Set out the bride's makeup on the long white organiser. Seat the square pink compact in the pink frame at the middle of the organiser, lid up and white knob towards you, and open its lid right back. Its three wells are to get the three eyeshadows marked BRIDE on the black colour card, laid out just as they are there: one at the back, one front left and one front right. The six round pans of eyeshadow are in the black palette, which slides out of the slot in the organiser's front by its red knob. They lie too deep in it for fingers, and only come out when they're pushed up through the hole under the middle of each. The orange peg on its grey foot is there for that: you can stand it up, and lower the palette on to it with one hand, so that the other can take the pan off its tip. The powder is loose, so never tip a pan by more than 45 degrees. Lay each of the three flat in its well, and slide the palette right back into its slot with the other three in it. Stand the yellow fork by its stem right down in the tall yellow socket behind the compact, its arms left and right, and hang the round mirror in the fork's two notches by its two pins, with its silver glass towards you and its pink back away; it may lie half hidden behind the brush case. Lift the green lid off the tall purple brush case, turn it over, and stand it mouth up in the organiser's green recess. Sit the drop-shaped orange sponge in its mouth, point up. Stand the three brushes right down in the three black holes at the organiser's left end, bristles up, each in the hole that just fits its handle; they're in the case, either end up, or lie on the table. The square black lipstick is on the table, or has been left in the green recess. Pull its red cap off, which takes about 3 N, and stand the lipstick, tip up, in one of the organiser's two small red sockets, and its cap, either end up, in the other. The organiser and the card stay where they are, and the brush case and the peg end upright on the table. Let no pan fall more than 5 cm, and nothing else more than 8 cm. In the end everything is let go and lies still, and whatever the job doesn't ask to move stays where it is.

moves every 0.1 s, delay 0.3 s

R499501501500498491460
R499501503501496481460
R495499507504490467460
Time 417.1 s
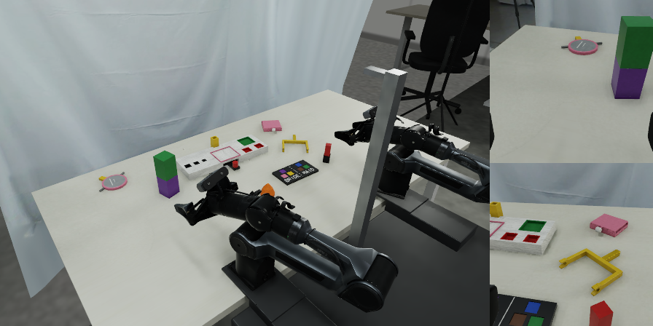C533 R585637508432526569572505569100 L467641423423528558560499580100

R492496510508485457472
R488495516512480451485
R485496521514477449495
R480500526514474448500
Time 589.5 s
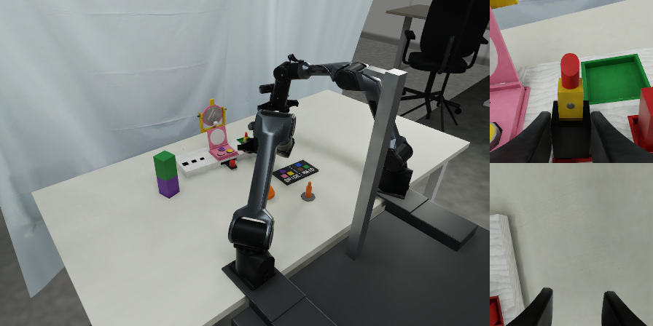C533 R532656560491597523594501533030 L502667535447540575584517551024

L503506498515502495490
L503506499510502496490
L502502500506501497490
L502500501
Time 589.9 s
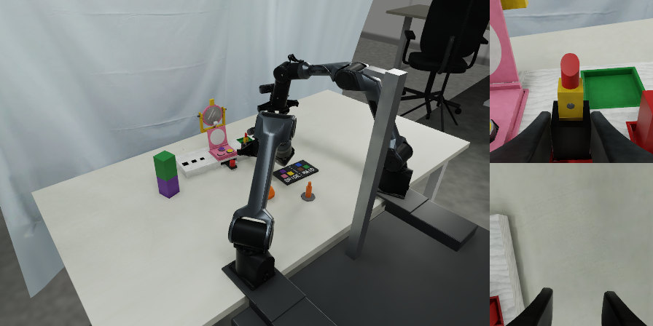C533 R532656560491597523594501533030 L502668535448530580585507552024

L502499501
L502500501
L502500501
L502500501
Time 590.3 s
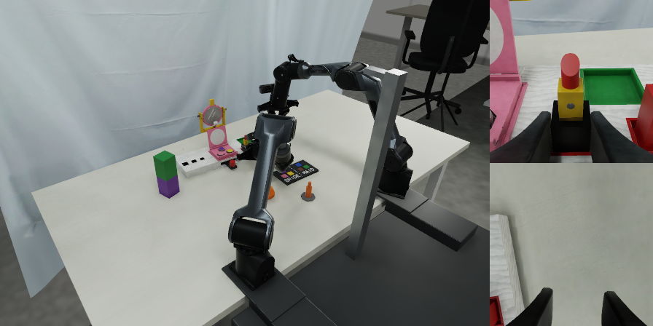C533 R532656560491597523594501533030 L502669534449526582585501552024

hold
hold
L500499501500500500514
L500499500500500500512
L500499500500500500508
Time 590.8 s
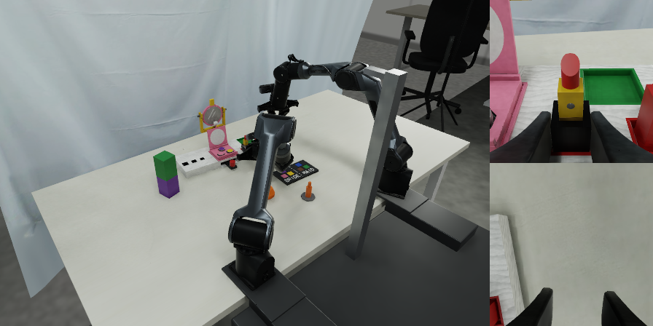C533 R532656560491597523594501533030 L502669534449526582585500552024

L501494502
L504489492
L508485482502498500500
L511481472502498500500
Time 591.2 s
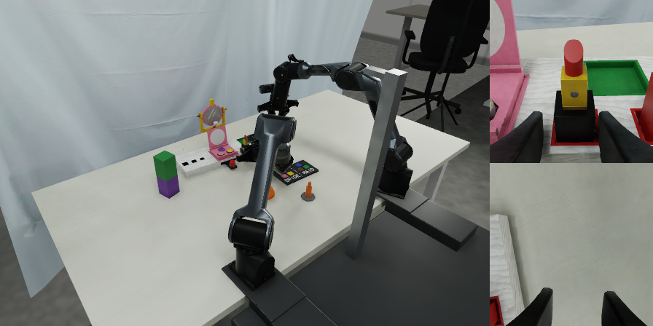C533 R532656560491597523594501533030 L502671534449527582585502552034

L512477467503498500500
L496471459504497501540
L481467453505496502540
L464465446505493502529
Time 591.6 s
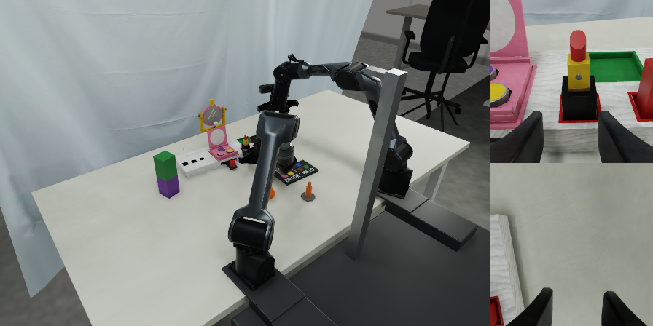C533 R532656560491597523594501533030 L505669527449529581585503552034

L454464443505492501510
L447466441504492501500
L445469440504491501500
L445473441504491501500
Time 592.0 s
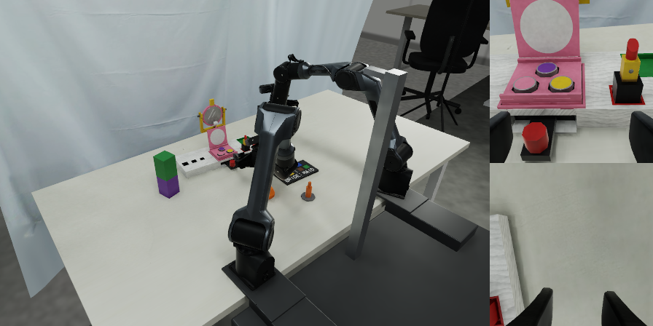C533 R532656560491597523594501533030 L499662510445528579583504556076

L445476441504491500500
L444479443504490500500
L445482446504490499500
L445485459503489499500
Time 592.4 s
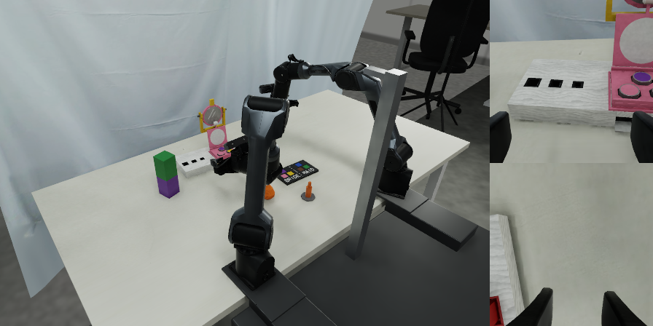C533 R532656560491597523594501533030 L480654489437528573576504565077

L446489470502489499500
L456492486502492500500
L466494495502494501500
L481494501502498501500
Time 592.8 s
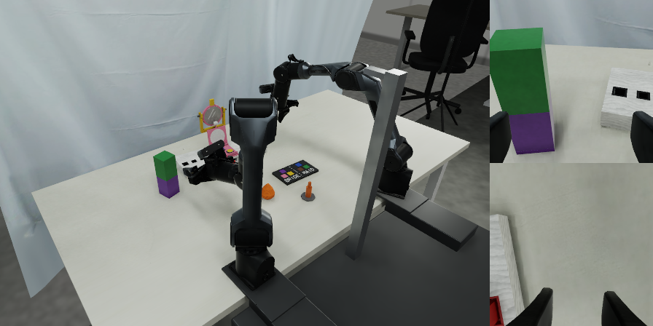C533 R532656560491597523594501533030 L460649472428527563566502575077

L491495505
L497497505
L499497505
L500497504
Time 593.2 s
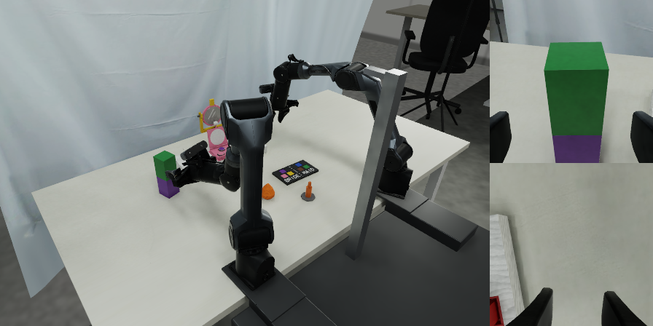C533 R532656560491597523594501533030 L450649468423527558560501580077

L499497504
L499497503
L500498502
hold
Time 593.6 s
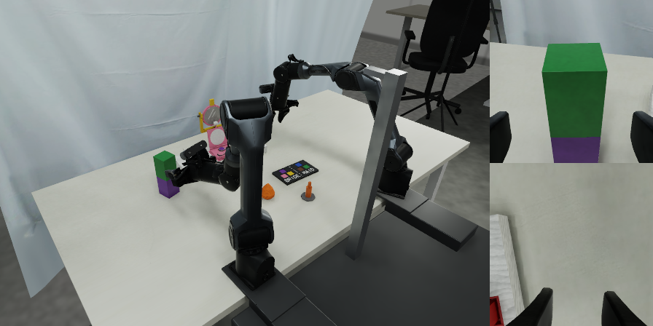C533 R532656560491597523594501533030 L449648468423527559561501579077

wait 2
L494502508
L487505515500501500500
L480506519
L477507520501501500500
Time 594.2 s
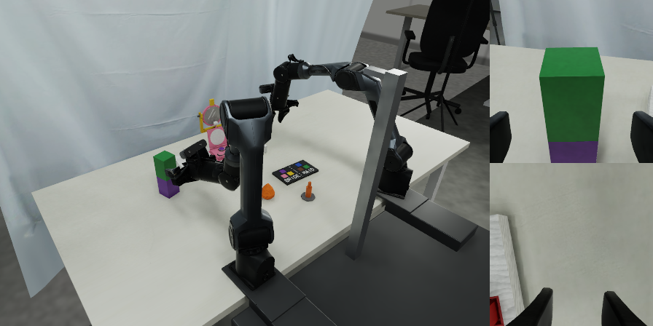C533 R532656560491597523594501533030 L449648469424526559561501579077

L480506516
L484504512501499500500
L488503508
L489502505
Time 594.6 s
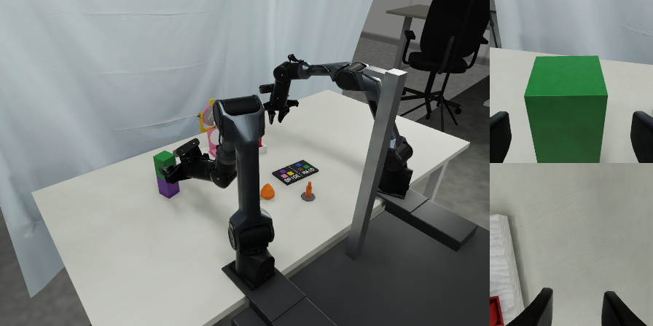C533 R532656560491597523594501533030 L443650475424526559561500579077

L493501502
L497500501
hold
hold
